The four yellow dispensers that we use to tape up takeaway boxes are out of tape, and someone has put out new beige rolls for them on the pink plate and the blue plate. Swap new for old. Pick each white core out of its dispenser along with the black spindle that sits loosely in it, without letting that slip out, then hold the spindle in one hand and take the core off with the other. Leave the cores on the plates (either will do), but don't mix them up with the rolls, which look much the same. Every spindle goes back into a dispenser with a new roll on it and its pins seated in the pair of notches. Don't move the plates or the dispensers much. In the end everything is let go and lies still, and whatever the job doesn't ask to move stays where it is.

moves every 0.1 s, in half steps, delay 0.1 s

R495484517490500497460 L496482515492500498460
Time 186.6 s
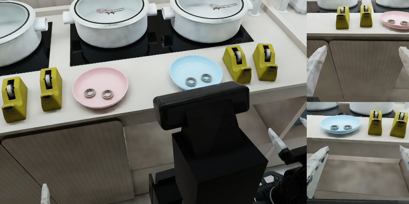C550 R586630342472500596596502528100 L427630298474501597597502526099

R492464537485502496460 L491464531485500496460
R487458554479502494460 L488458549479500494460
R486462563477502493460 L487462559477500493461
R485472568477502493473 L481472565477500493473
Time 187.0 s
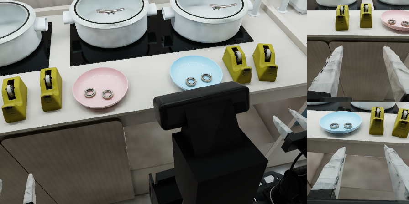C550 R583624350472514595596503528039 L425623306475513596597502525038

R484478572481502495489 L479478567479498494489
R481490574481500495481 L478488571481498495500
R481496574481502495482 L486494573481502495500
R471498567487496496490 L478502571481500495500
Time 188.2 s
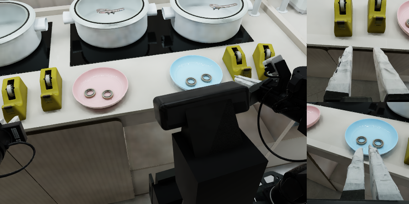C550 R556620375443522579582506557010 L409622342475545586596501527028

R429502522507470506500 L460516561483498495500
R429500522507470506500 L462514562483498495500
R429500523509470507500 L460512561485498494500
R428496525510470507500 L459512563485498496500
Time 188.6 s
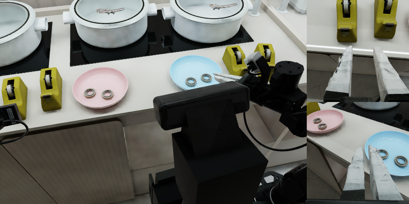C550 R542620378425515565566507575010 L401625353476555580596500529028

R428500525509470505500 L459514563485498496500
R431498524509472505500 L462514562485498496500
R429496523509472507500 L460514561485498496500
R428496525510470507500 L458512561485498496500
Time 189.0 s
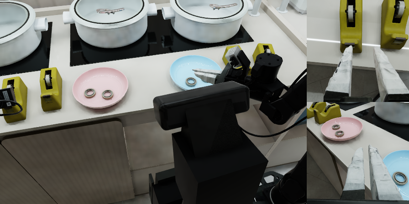C550 R528620381412509548548505588010 L394627365477563574596500530028

R428496525510470507500 L457512563485498496500
R457498519507484504500 L474508540490500497500
R467496515505490504500 L478512535492500498500
R468492512505488505500 L479518531490498497500
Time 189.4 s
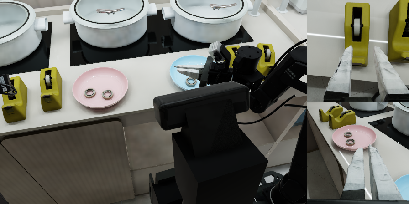C550 R516619384405503532532502595010 L387631375479572566595500530028

R467496514505488505500 L477508537494498498500
R482500512503494503500 L486510521
R493498509 L493514510
R498496506 L496518505
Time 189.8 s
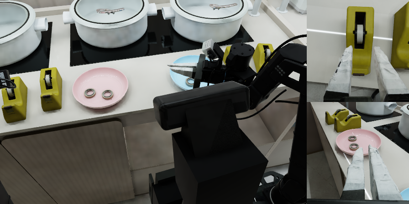C550 R512619385403501526526501597010 L384634380480574564595499531028

R499498504 L498516506
R499498504 L498514506
R499498504 L498512506
R499500504 L499508502
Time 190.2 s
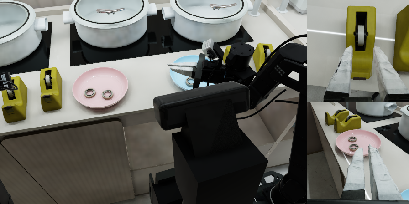C550 R512619385403501526526501597010 L384636381479573565595500531028

L501508502
L501508504
L499508504
L499504502
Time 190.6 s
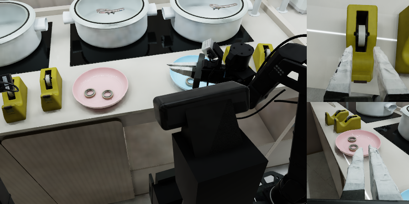C550 R512619386403500526526501597010 L383638382479573565595500531028

hold
L502496501
L502494501
L502494501
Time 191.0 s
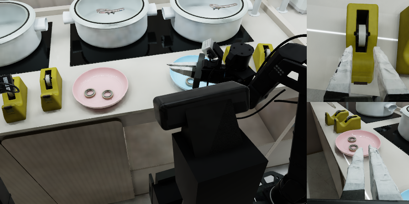C550 R512619386403500526526501597010 L383639382479574564595500531028

L502496501
hold
L496504505500502500500
L493514510500504500500
L492518512
L493522509500504500500
L494520507
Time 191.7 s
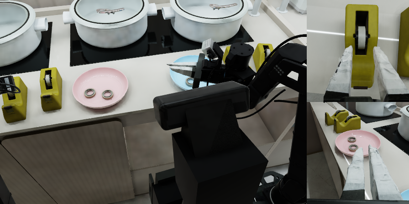C550 R512619386403500526526501597010 L383641383480573565595500530028

L493510502
L496512501
L497514503
L499518504
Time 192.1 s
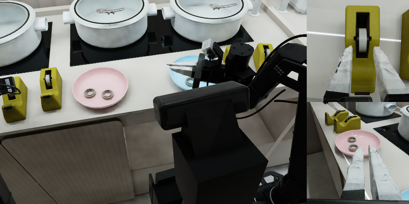C550 R512619386403500526526501597010 L382643384480573566596500529028

L499518502
L500512500
L498504499
hold
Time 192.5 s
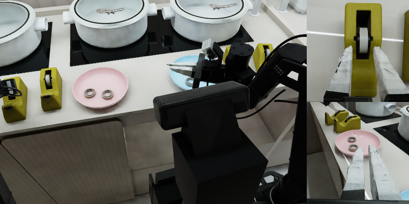C550 R512619386403500526526501597010 L382645385480573565596500529028

hold
L500502500
L500504500
hold
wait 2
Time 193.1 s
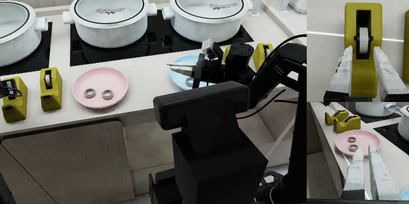C550 R512619386403500526526501597010 L382645385480573565596500529028

hold
L500500500498502499473
L500500500498500499473
L500500500500500500486
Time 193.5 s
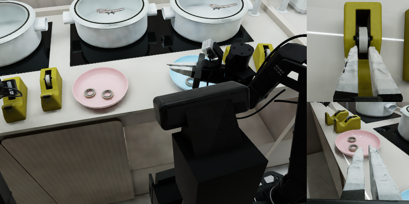C550 R512619386403500526526501597010 L382646385481573565596500528010

L500500500500500500491
L498500499500500500491
L500498500500500500491
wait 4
L500480500
L498460499
L498442501
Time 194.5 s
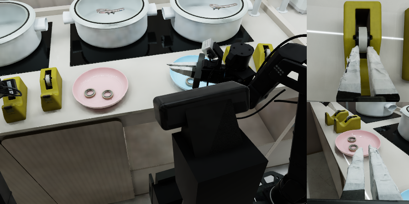C550 R512619386403500526526501597010 L382645385481574564596500528010

L496430501504502501491
L508424502506506502491
L518424503505508504491
L541444503504508501491
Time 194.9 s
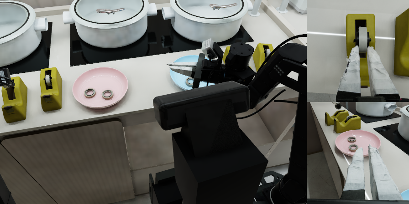C550 R512619386403500526526501597010 L383632384483574565597500526010

R498500501 L559462504504508501491
L574478502504510501491
L575488499502510501491
R496500499 L575490500504510499491
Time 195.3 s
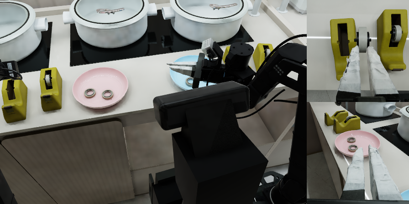C550 R512619386403500526526500597010 L393627385486573567598500521010

R496500501 L575488500504510499491
R496500501 L575488500504508501491
L575486500504508501491
R498500499 L575486500504510499491
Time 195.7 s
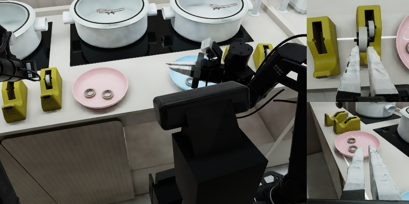C550 R511618386403500526526500597010 L407626385490572569599499515010

R498500501 L573488500504510499491
R496500501 L573488500504510501491
L575488500504510501491
L577488501504510499491
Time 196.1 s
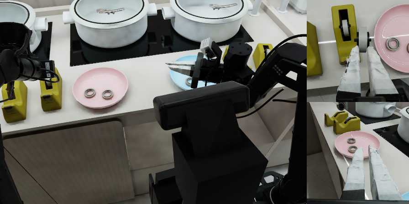C550 R511618386403500526526500597010 L421625385494570571600499509010

L575488500504510499491
R498500501 L575490500504510501491
L575490500504510501491
R498500499 L576488503504510499491
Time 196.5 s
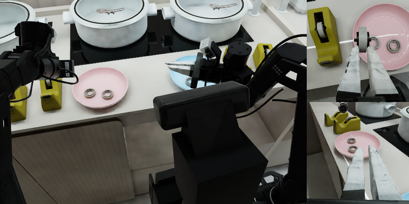C550 R510618386403500526526500597010 L436623386499569572600499502010

R498500499 L574488502506510500491
R498500501 L574490502504510499491
L575492500502510499491
R498500501 L575494500502510501491
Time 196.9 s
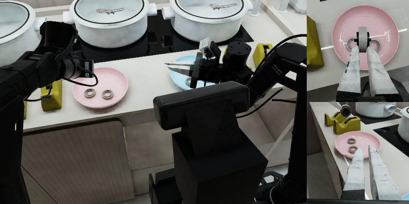C550 R510618386403500526526500597010 L450622386504567574600499496010

L575494500502510501491
L575496500502510501491
L575496500502510501491
L575494500502510499491
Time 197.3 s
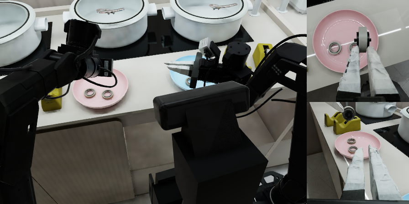C550 R510618386403500526526500597010 L465620386509565575599500489010

L575494500502510499491
R498500499 L575494500502510501491
L575496500502510501491
L577496501502510499491
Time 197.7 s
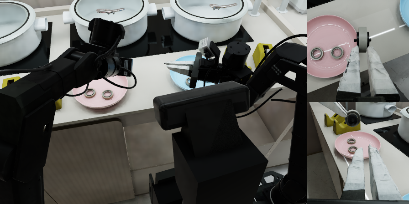C550 R510618386403500526526500597010 L480618386514564576598500482010

L570496501502508501491
L548498501
L539500501500506500491
L537500500500504500491
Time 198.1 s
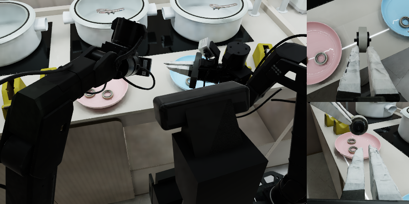C550 R509618386403500526526500597010 L489617386517563576598500478010

L539498501502504499491
L535498500
L527498501500504500491
L520498502
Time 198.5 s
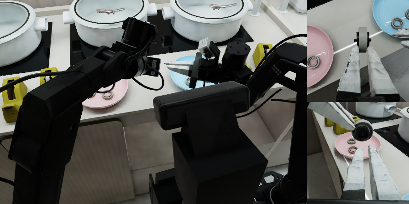C550 R509618386403500526526500597010 L496617386519563576597500476010

L519500499
L519500499502502501491
L519498499
L517498499
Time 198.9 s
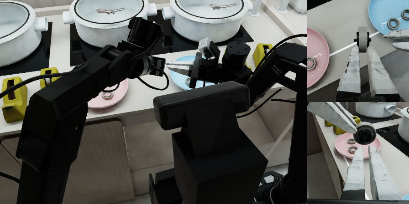C550 R509618386403500526526500597010 L499617386520562576597500474010

L515498500
L508500500
hold
hold
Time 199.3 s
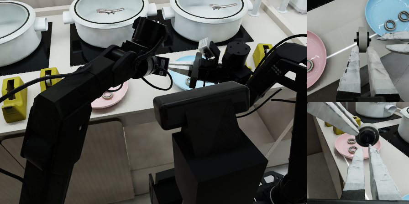C550 R509618386403500526526500597010 L501616386520562576597500474010

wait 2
R492502506
R484504512
R482506513
R485504510
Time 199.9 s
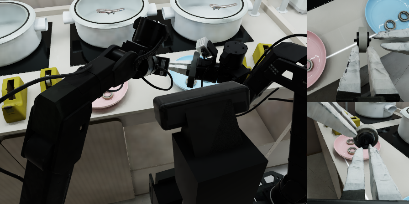C550 R507619388403500526526500597010 L501616386520562576597500474010

R487500509
R486500506
R486500504
R484500504
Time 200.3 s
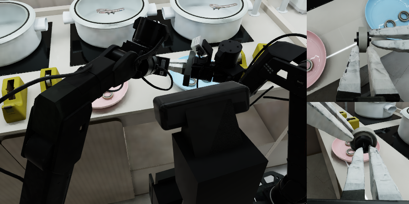C550 R505619389403500526526500597010 L501616386520562576597500474010

R491500504
R496500501
hold
hold
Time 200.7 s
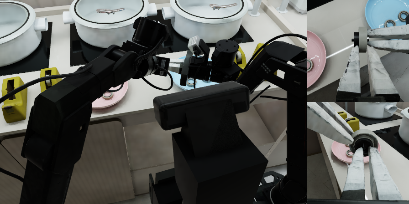C550 R503619390403500526526500597010 L501616386520562576597500474010

hold
R500498500500500500490
R498498499500500500490
hold
hold
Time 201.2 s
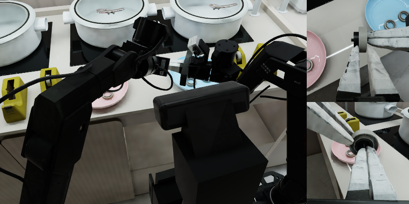C550 R503619390403500526526501597004 L501616386520562576597500474010

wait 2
L484498504
L471496508
L452496514
L441496517
L434500519501492496491
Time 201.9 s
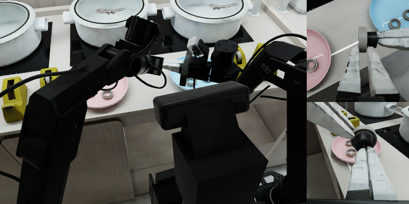C550 R503620390404501526526501596004 L496617388520563575596500474010

L431502522500488492491
L441514525496478486491
L451522528495470482491
L461526526495470482491
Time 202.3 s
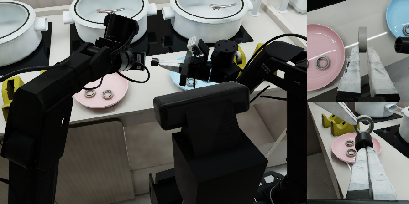C550 R503620390404501526526501596004 L484618392516562577599492485010

L464528523493470481491
L464530523493468481491
L464526525493468481491
L466524524493470481491
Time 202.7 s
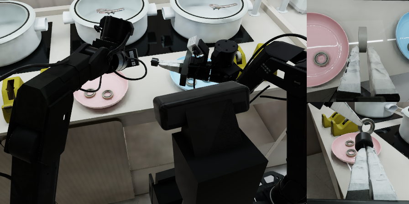C550 R503620390403501526526501596004 L478623396509564577597477508010

L464524525493470481491
L464526523492470483491
L464526523492468483491
L464526523493468481491
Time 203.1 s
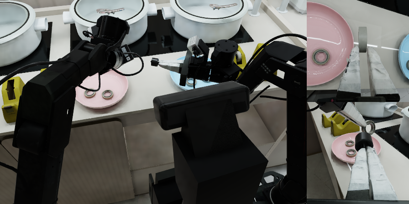C550 R503620390403501526526501596004 L471627401500567574587464533010

L464526525493470481491
L464534523493470481491
L466542524493470481491
L477560516494474486491
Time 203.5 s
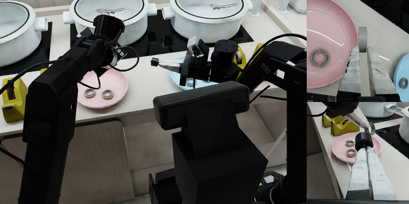C550 R503620390403501526526501596004 L466631405495570571574455550010

L483570510495478488491
L491552502496488493491
L496542499497492497491
L499538502499492496491
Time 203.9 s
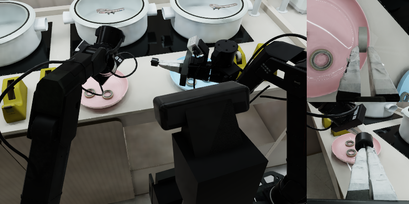C550 R503620390403501526526501596004 L463643406491573567563452561010

L502536501499494496491
L501532498497496495491
L501524498499496498491
L500522500499496498491
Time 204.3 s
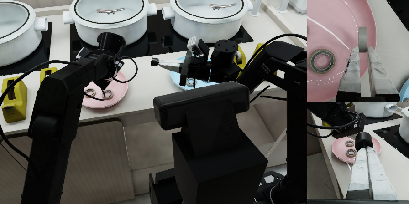C550 R503620390403501526526501596004 L463648406491574567559450564010

L502520501
L502518501499498498491
L502518501
L502518501501496498491
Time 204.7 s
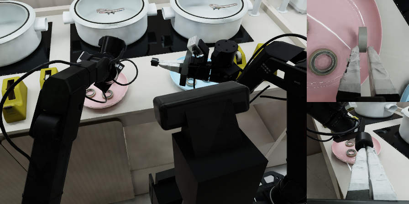C550 R503620390403501526526501596004 L463651406490574566557449565010

L502514501
L501508498
hold
hold
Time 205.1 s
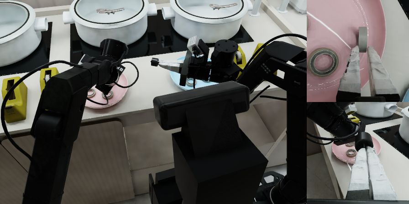C550 R503620390403501526526501596004 L463654406490575566555449566010

hold
hold
L499500502500500500527
L500500500500500500527
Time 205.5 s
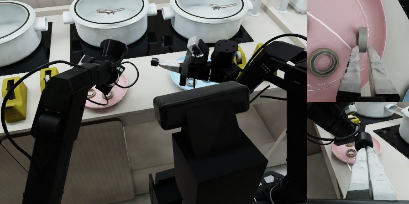C550 R503620390403501526526501596004 L463654406490575566555449566013

L500500500500500500520
hold
hold
hold
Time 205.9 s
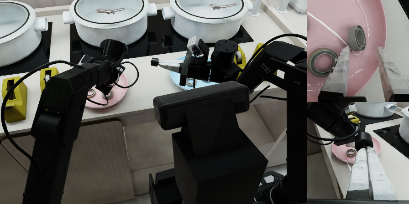C550 R503620390403501526526501596004 L463654406490575566555449566035

hold
L500482492497510510521
L501462482496518520521
L498470479497522526511
L498478479501524527500
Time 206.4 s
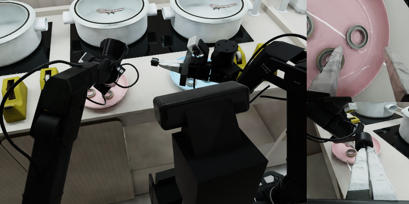C550 R503620390403501526526501596004 L463652404488575565565457563055

L494500477498524529500
L492510477496524530500
L494516477494526529500
L493514479494524527500
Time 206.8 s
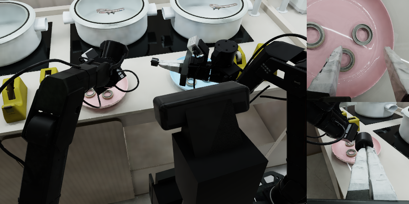C550 R503620390403501526526501596004 L461651400484574566583474550056

L496506486499514516500
L497502489501512513500
L497504489499514516500
L495506488498514516500
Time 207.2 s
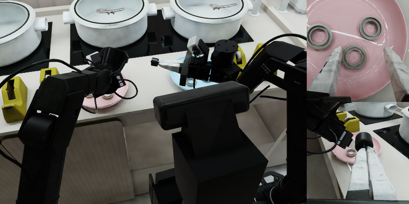C550 R503620390403501526526501596004 L460653397482573566591486540056

L498504491499510510500
L498502491499512512500
L497504489498514516500
L497504489498512514500
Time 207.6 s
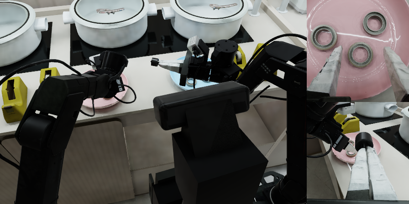C550 R503620390403501526526501596004 L459655395480572567595498531056

L500502494500506506500
hold
L502496501
hold
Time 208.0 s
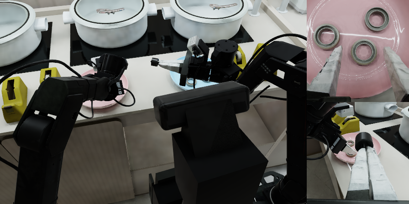C550 R503620390403501526526501596004 L458655394480571567596500529056

hold
L504508501
L504516501
L502518499
L501518498
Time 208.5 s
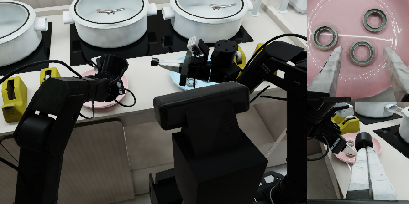C550 R503620390403501526526501596004 L459655395480570568596500528056

L501520498
L501520498
L501520498
L501520498
